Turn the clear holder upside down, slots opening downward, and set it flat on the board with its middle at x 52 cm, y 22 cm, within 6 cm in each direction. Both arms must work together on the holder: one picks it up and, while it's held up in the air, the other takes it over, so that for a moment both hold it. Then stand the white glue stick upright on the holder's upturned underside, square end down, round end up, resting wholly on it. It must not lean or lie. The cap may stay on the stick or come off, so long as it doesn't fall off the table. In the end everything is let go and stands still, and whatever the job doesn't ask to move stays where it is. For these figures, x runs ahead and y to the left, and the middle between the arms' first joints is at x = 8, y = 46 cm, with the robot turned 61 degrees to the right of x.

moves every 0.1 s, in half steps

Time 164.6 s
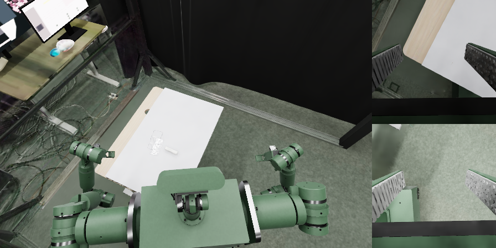C557 R604772370499596530600499507087e614759323 L382769372494595531600503508086e382753316

L505498508502502500500e498498502
L521494532506504503500e494496505
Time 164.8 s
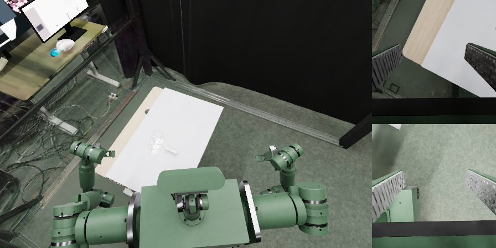C557 R604772370499596530600499507087e614759323 L383769374494595532600504507086e382753316

L543492560512508503500e489492511
L568490578516514503500e485488515
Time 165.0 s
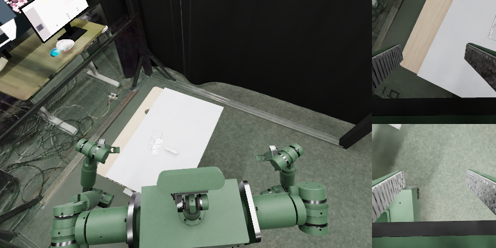C557 R604772370499596530600499507087e614759323 L389768382495593538600504503086e381752317

L591494584518518502500e482484519
L612502580518520500500e480482518
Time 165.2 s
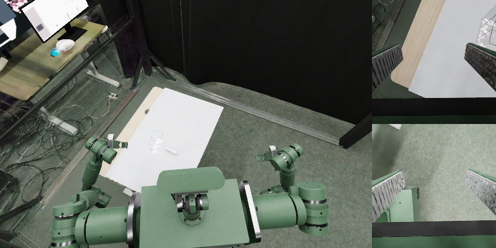C557 R604772370499596530600499507087e614759323 L401767392498589545600504496086e379750319

L625512565514522499500e482480523
L631524545510522497500e482480521
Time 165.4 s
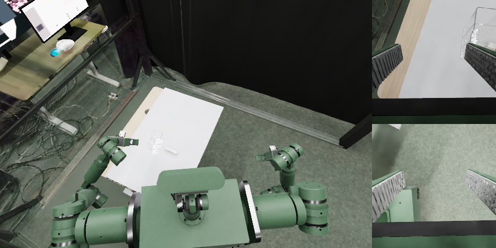C557 R604772370499596530600499507087e614759323 L416769399503587549599504488086e377748322

L630536525508522495500e483482517
L618542508506520497500e485484513
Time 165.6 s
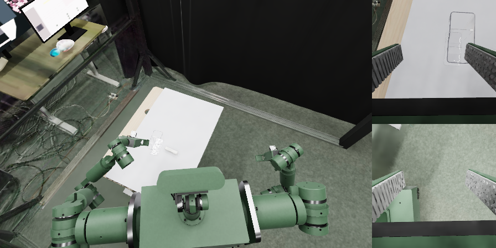C557 R604772370499596530600499507087e614759323 L430773401509585552598502479086e375746323

L595544494502516496500e489486513
L569538488500514496500e489490507
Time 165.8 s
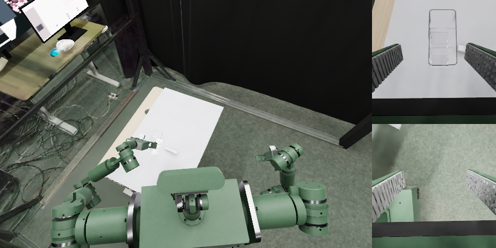C557 R604772370499596530600499507087e614759323 L440778400514585551596501473086e374745324

L539524489500508498500e494494505
L510508497e500498504
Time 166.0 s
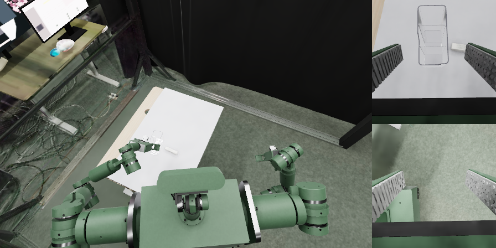C557 R604772370499596530600499507087e614759323 L443780399515585551596500471086e373744325

hold
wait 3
L502510504
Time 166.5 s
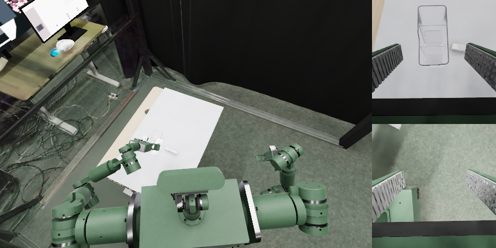C557 R604772370499596530600499507087e614759323 L443780399515584551596500471086e373745325

L503518510
L503522512e532526483
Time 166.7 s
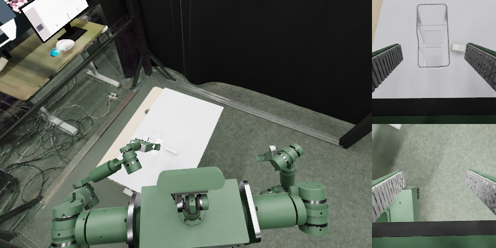C557 R604772370499596530600499507087e615759323 L443782401515584551596500471086e374746324

Re534494499 L503522512e538532479
Re542492498 L507524509
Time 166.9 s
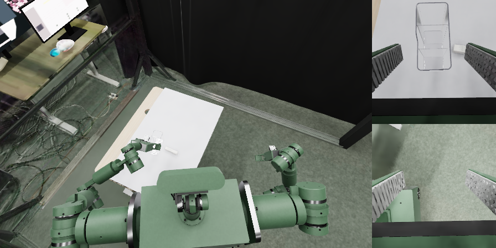C557 R603772370499596530600499507087e617758323 L444785402515584551596500471086e377749321

R504500498 L505522512
L503522512e525516488
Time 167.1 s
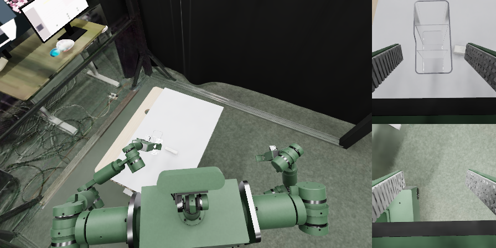C557 R604772370499596530600499507087e618758323 L444787404515584551596500471086e378750321

L503520512498498500500e531520485
Re532492499 L505522510
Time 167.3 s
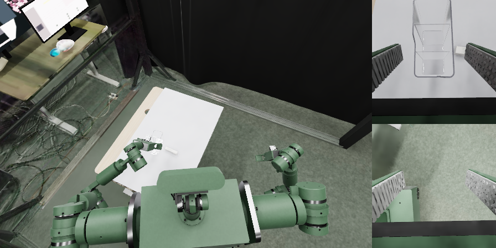C557 R603772370499596530600499507087e619758323 L445790405515585551596500472086e381752319

Re532492499 L503522512
L503522512
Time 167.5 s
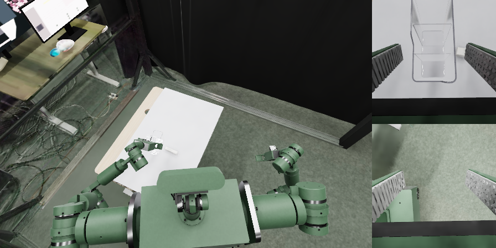C557 R604772370499596530600499507087e621757323 L445792406515585551596500472086e382752319

L503520512e521512490
L503520512e525514488
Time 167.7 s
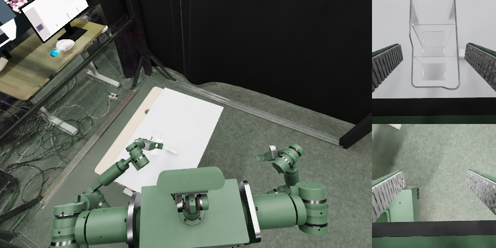C557 R604772370499596530600499507087e621757323 L445794408515585551596500472086e384753318

L505522510
Re528492498 L503520510
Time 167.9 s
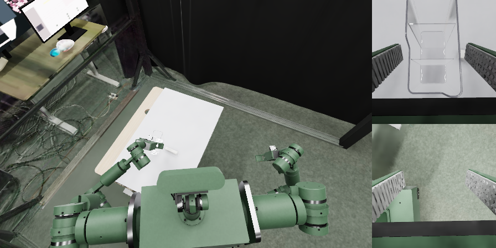C557 R603772370499596530600499507087e622757323 L446797409515585551596500472086e385754317

Re530492499 L501516508
L500508504500500502460
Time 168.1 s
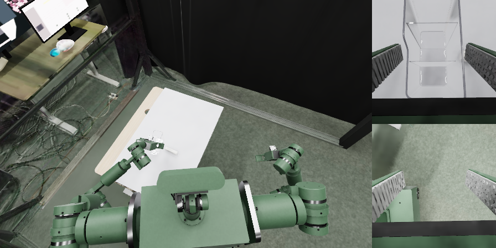C557 R604772370499596530600499507087e624756323 L446798410515585551596500472081e385754317

L500502500500500502460e510504497
L502500500500500500470e508504497
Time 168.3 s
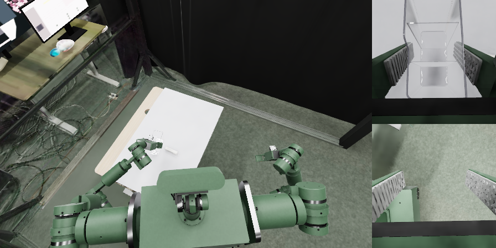C557 R604772370499596530600499507087e625756323 L446798410514585551596500472060e386755317

L500500500500500500487
L500500500500500500487
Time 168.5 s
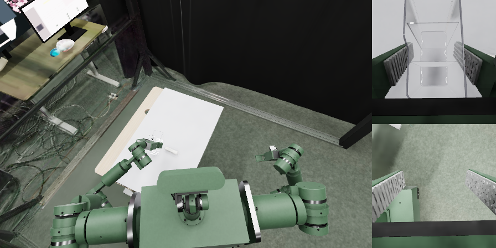C557 R604772370499596529600499507087e625756323 L446798410514585551596500472060e386755317

L500500500500500500487
R487490509 L500486500
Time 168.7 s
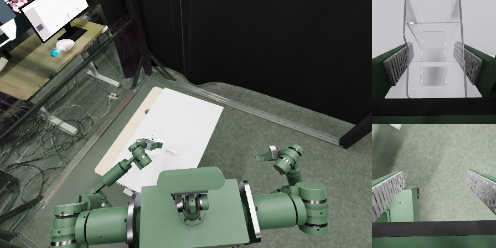C557 R603772371499596529600499507087e625756324 L446798410514585551596501472060e386754317

R474480518502502502500 L500474500
R457466528503502506500 L502456502500500496490
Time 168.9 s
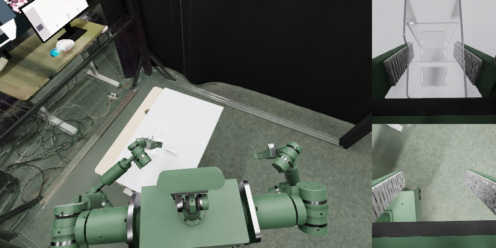C557 R600769373498595530600500506087e621754329 L446794410515585550596500472060e386754318

R445456535503502508500e464470565 L504444502499498492490
R440450539505506510500e468466564 L509440509496498480490
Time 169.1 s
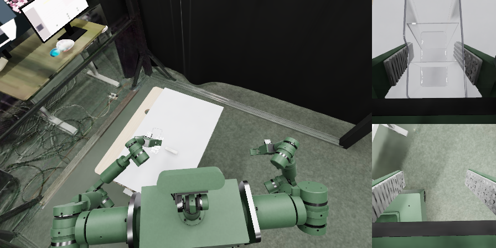C557 R593764377495595531600504504087e617751336 L447788410519585549596495473060e386752320

R442450539507506513500 L515438511495496467490
R443454537509506513500 L519440514495494465490
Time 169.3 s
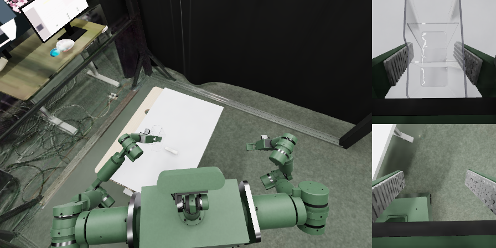C557 R587759381491594534600509502087e612748341 L449781411529583548595481475060e386752321

R447456534507506513500 L523446516493496463490
R449458534507506515500e487470535 L525448518493496463490
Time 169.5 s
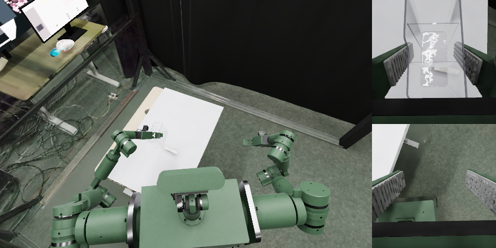C557 R581754385487592537599514499087e609745345 L452776413540579546591467477060e386751321

R449458534507508515500e497472530 L526446520493494465490
R451458532507508515500 L530446521493496465490
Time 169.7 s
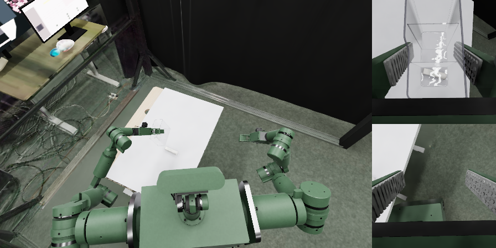C557 R575749389483590540598520497087e608742348 L455770415550574544586454480060e387751322

R449458534509508517500 L530446521493496465490
R449460534509508517500 L530448521495494465490
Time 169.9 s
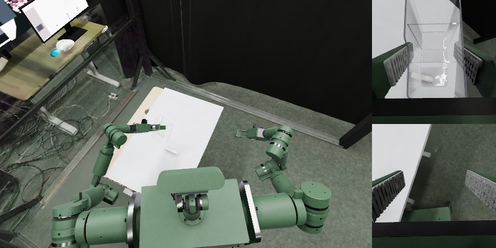C557 R570745392478587544596527494087e605740350 L458764417559568544580442482060e389750323

R449460532509510517500 L534446523493494463490
R451458532510510519500e493484513 L536448523493496463490
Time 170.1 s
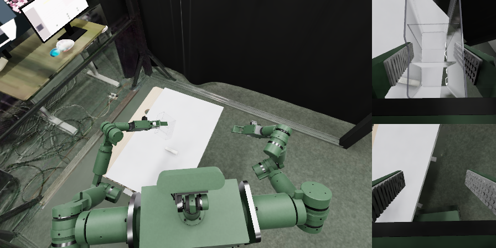C557 R564740396474584548594534492087e603739352 L462758420567560543571431486060e391750323

R451458532510508519500e497488510 L536446525493496465490
R453460532508510519500 L536448525493496465490
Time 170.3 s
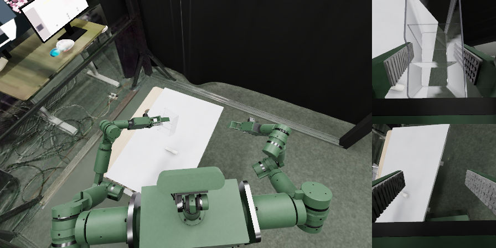C557 R558735400470580552591541490087e602737352 L467752422575551542561421489060e394749324

R449460532510510519500 L538446525493494465490
R449458532510510521500 L540448526493496465490
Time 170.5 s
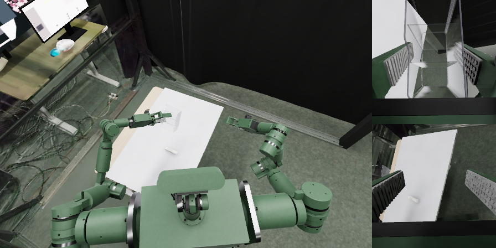C557 R553730404466575557587549488087e600737353 L471746425580542543550413492060e397749325

R451460532510512521500 L542446528493496463490
R451460532510512521500 L542446528493496465490
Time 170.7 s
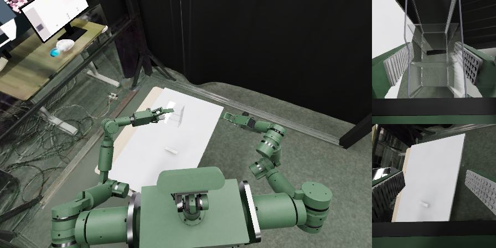C557 R547726407462569561581556486087e597737352 L476740428585532543537407495060e400749325

R449460532510510523500 L542448528493496465490
R449460532512512523500 L544446528493494463490
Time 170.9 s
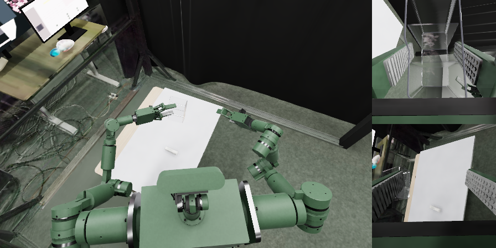C557 R541721411459563566575564485087e595738351 L480734432587520544523403499060e405748326

R451462530512512523500e467514481 L544446528493496465490
R449462530512512523500e468516479 L546448528493496465490
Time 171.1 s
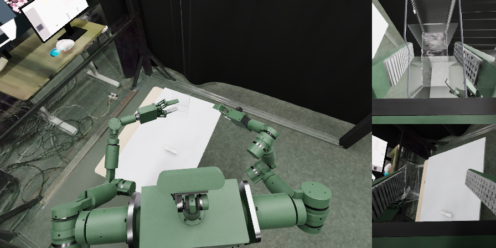C557 R536716415457555572568572485087e592740349 L485728435589510545510401502060e409747326

R449462530510512525500 L546446530493496465490
R451462532512512525500 L548448530493496465490
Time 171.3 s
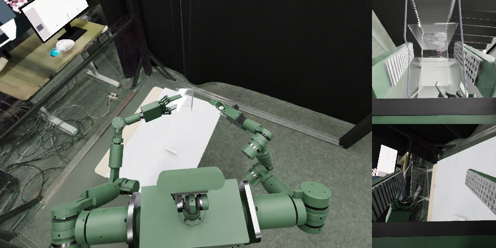C557 R530711419455547576560579486087e589741347 L490722438589499546496400505061e414746326

R451462532512514525500 L547446532493496463490
R449462530512514525500 L550448530493496463490
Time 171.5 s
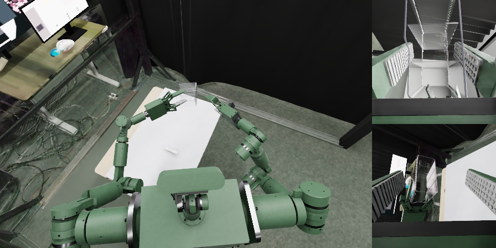C557 R525706422456538581550585487087e587743345 L496717442587487548481402507061e420744327

R449462530512512525500 L549446532493496465490
R462474523508510519500 L538458525494498473490
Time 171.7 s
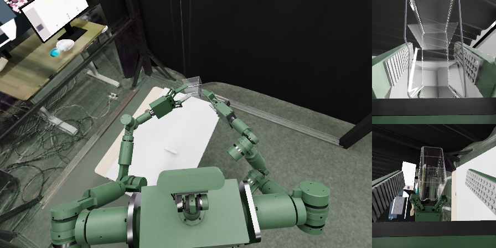C557 R520702426456531585542590489087e584745342 L501711446584478550469405510061e424741328

R473482516507508515500 L529468517498498482490
R485492509503502508500 L515484507499498490490e498498504
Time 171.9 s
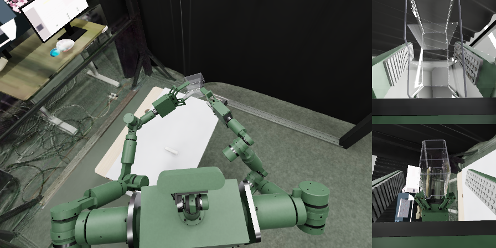C557 R517700427457527586537592490087e583745341 L503708447582473551464407510061e426740328

R496502502 L504496502e488506501
hold
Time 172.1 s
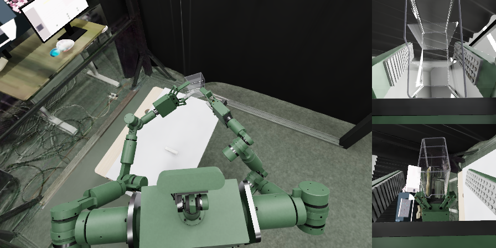C557 R517700427456526586537592490087e583746340 L503708447582473551463408510061e425740328

hold
hold
R490506519e500498504
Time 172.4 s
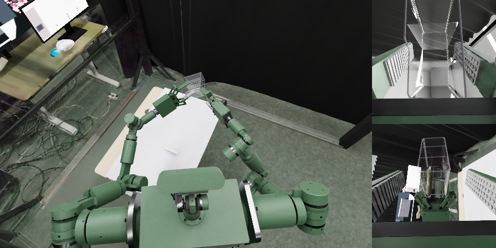C557 R516700428456526586537592490087e583745341 L503708447582473551463408510061e425740328

R469518560e497492510
R458530587500502500500e497486514
